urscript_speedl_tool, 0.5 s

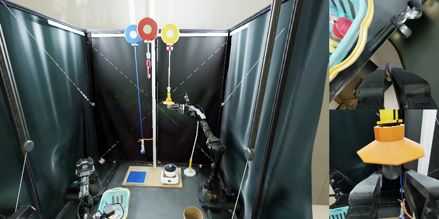R 45 344 1231, -98 -17 8, 7 2 100, 29. L -307 908 644, 38 86 33, 67 -2 -74, 0. Camera 1026, 0 28 96, 100 -1 0

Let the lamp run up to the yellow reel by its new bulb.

speedl(in_tool([0.000, 0.000, 0.000, 0.00, 0.00, 0.00]), a=5) # right
rq_move(255) # right
speedl(in_tool([-0.020, -0.017, 0.017, 0.06, 0.04, -0.05]), a=5) # left
rq_move(255) # left
